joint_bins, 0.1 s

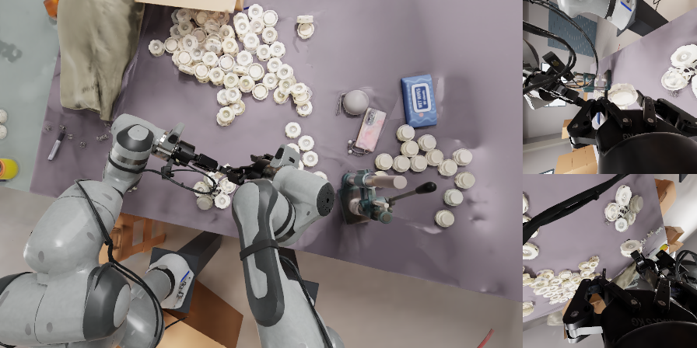R joints 32 -5 -13 -138 61 139 -57, 487 21 262, 13 67 -73, -54 66 51, 85. L joints -23 21 32 -126 -66 87 49, 448 83 194, -24 -90 -37, -13 41 -90, 63. Camera 469 -99 1025, 0 6 -100, 19 -98 -6

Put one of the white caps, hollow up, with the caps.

128 128 128 127 128 128 128 248 136 141 123 138 119 111 115 66
